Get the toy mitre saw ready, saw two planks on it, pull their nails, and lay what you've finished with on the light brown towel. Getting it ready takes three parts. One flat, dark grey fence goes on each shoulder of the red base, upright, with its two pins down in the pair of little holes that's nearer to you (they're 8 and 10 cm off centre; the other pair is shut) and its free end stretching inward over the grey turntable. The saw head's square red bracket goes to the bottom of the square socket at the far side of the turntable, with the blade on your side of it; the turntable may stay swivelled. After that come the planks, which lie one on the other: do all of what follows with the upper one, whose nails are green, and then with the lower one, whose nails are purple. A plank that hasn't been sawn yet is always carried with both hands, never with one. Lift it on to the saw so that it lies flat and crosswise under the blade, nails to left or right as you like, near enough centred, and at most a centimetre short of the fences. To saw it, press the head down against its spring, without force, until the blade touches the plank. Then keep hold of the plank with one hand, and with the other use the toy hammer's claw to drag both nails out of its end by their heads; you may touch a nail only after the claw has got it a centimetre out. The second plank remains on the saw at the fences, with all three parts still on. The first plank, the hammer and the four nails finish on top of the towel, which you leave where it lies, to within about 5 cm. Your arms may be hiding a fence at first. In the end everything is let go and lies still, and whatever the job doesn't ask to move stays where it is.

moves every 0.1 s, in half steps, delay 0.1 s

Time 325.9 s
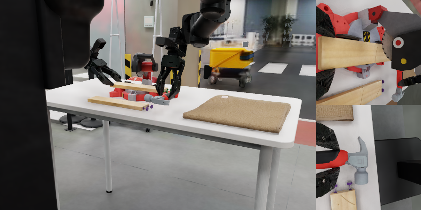C516 R506570528478592467418500557037e541479481 L451572598573557463454500411061e361492563

R513462528500536500490
R519466528500538500490
R519468528499538498490
R521472532499540498490
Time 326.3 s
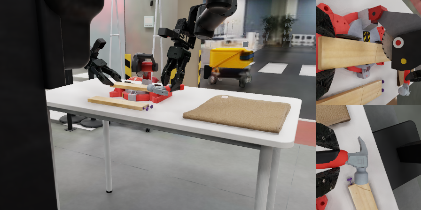C516 R510562534470592473435501576037e545475476 L451572598573557463454500411061e361492563

R521476534499540498490
R522484539500538500490
R524488542500538500490
R528494544500540500490
